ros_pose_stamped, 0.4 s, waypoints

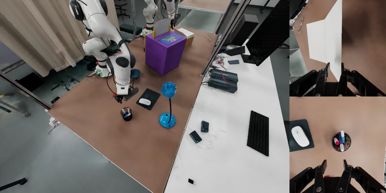R 481 -829 183, -12 -9 -99, -17 -98 11, 55. L 402 439 257, 16 44 -88, -35 -81 -47, 37. Camera 856 -1144 861, -29 51 -81, 87 49 -1
right_pose: {position: {x: 0.4805, y: -0.8292, z: 0.1834}, orientation: {x: 0.993, y: -0.089, z: -0.057, w: 0.052}}
right_gripper: {position: 0.0546}
left_pose: {position: {x: 0.4019, y: 0.4389, z: 0.2568}, orientation: {x: -0.952, y: 0.191, z: -0.034, w: 0.238}}
left_gripper: {position: 0.0365}

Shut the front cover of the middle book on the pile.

right_pose: {position: {x: 0.3790, y: -0.7835, z: 0.1301}, orientation: {x: 0.962, y: 0.190, z: -0.143, w: 0.138}}
right_gripper: {position: 0.0551}
left_pose: {position: {x: 0.4519, y: 0.5190, z: 0.3077}, orientation: {x: -0.978, y: 0.199, z: -0.011, w: 0.055}}
left_gripper: {position: 0.0358}
